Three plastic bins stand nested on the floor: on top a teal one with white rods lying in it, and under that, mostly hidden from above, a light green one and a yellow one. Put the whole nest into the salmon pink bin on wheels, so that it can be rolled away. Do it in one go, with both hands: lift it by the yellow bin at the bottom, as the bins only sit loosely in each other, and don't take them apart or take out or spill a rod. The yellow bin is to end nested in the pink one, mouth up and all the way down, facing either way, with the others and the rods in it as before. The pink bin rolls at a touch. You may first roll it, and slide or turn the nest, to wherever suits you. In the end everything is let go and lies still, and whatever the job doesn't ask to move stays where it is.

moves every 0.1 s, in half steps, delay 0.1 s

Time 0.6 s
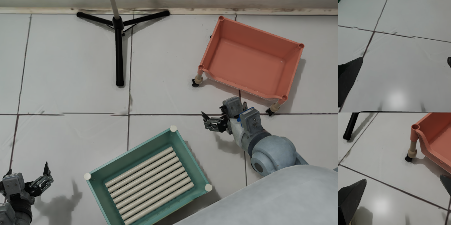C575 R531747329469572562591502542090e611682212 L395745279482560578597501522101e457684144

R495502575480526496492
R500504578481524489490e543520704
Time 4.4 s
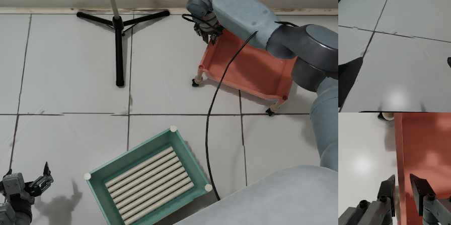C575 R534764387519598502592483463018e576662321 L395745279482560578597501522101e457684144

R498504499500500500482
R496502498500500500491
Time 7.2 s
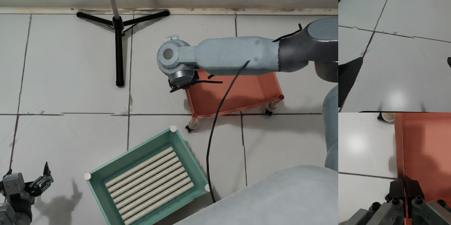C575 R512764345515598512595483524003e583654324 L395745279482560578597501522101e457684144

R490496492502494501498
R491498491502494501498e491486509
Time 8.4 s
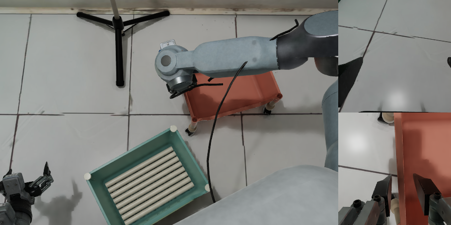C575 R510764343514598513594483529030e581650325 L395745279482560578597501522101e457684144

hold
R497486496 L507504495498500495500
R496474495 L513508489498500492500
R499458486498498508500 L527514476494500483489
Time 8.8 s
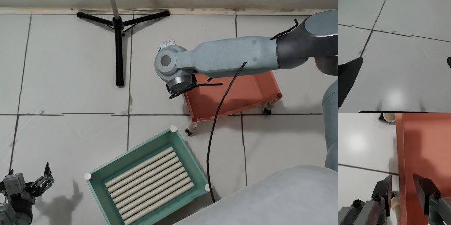C575 R510762342514598513594483529030e582649326 L397746278484561578597498522101e457684144

R503448474497498514500 L542520466491500475489
R508458456495496522500 L545520461490502472483
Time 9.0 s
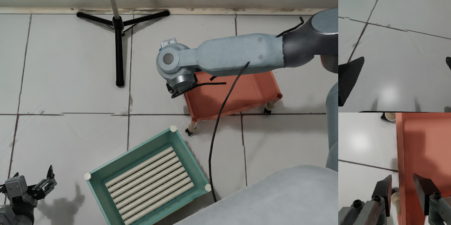C575 R511757340509599512595487529030e587647325 L401748275490565575597489523093e458683143

R510474441492494527500 L546524457490502469488e481474476
R522488432491494529500 L547524455489500471484e475470475
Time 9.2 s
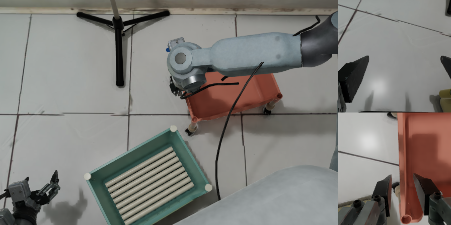C575 R511754335499600510595498531030e596644323 L406750271498568574595478522083e456680141

R519492428491494529500 L551530453487502470489
R520496427489494528500 L555530455488502468484
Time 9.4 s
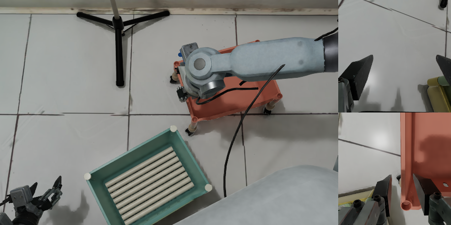C575 R513753328487599507594510533030e606642319 L412753266507571570592469523074e454678139

R520498427489494528500 L549528456488500468489
R526504428489494528500 L547528455488500468484e462466481
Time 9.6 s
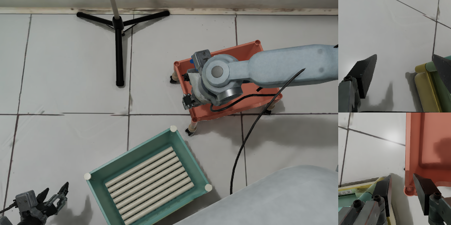C575 R514752322476597503591521535030e614640315 L418756262516572567588459524065e452676137

R525506425489494528500 L546528457490500469489e450460479
R528510424489496528500 L550534450487502470484
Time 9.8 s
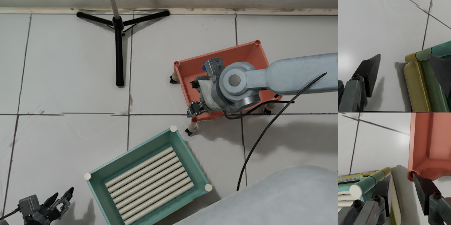C575 R516752315465594499587533536030e622638310 L422758258523572565583450526056e449673136

R525514425489496528500 L558534450486502467488
R528522429488496525500 L552530451487502470484e439458494
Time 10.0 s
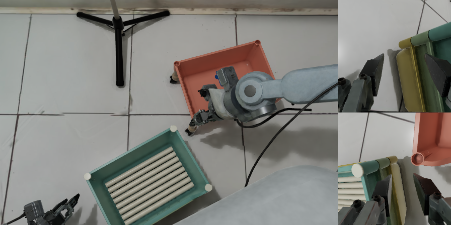C575 R517753308455589496582544536030e627636305 L428760254533571562576441527047e444669135

R529524431488496525500 L550534450487502470489
R528532440490496526495e526504469 L548532454488502473485
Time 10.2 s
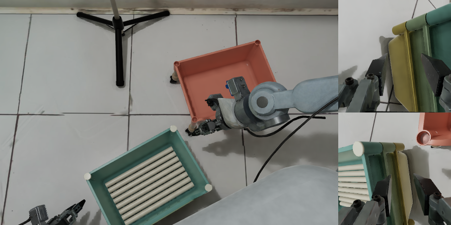C575 R519754301445583491576554536030e630635302 L434763249541570559569434529038e439666134

R527536451490496522495e515512476 L541526463490502476490e454476509
R525532468492498514500 L527516476494502483494e454476509
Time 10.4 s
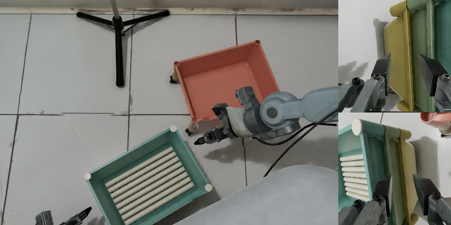C575 R521758295438577487570562536026e632636299 L438765246548567557563429532030e435664135

R516528484496500511500 L514512483494502490495
R511530483496500511500 L510508490497500494500
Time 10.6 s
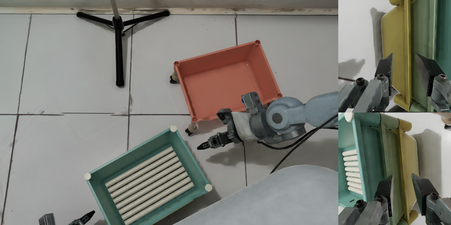C575 R522760293434574486566566535025e632637299 L440767243550567555560427533027e432662136

R511528483495498509500 L507504495e468480508
R512524491496498507500 L507504495500500496500e457472511
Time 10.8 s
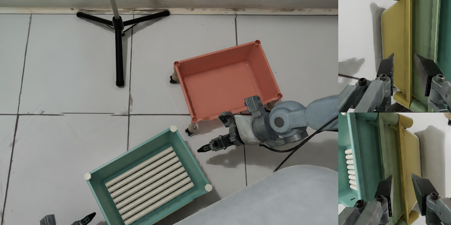C575 R522762291431571484563569534025e632639299 L440767244551565556559426533025e429661136

R508520493499500506500 L506506489
R508518493 L506504494497500496500
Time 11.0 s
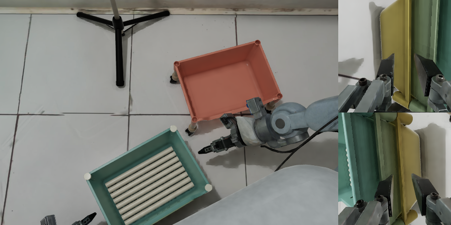C575 R523764291429569484561571534025e631640299 L441768242552566555558426533025e426659137

R507516492498498504500 Le468478512
R503514495497498505500 Le457472515
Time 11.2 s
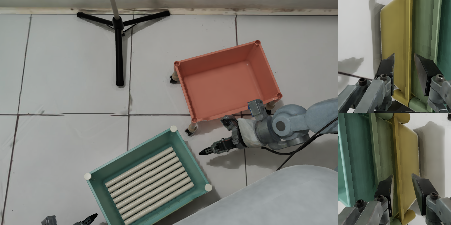C575 R523764290428567483560573534025e631641299 L441767243552565555557425534025e424657138

R507520495497500505500 L500504496
R506514494 L504502497
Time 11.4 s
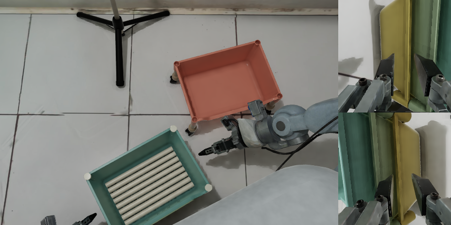C575 R523766290426565482558574534025e630642299 L441768242553565554558426534025e422656139

R506510497 Le473480512
R503504499 Le471480511
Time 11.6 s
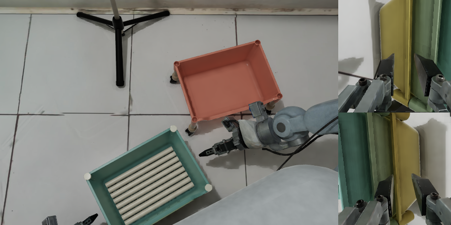C575 R523767290426565482558574533025e630643299 L441767243553565555557425534025e421655139

L502502496
hold
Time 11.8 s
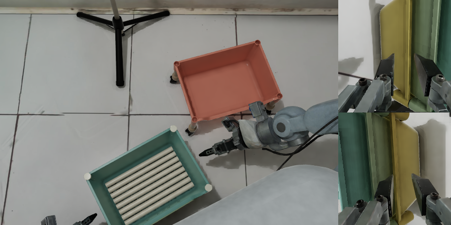C575 R523767290426565482558574533025e630643299 L441767243553565555558425533025e419654140

hold
hold
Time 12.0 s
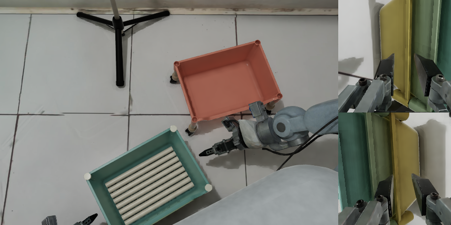C575 R523767290427565482558574533025e630643299 L442767242553565554558425534025e419654140

hold
hold
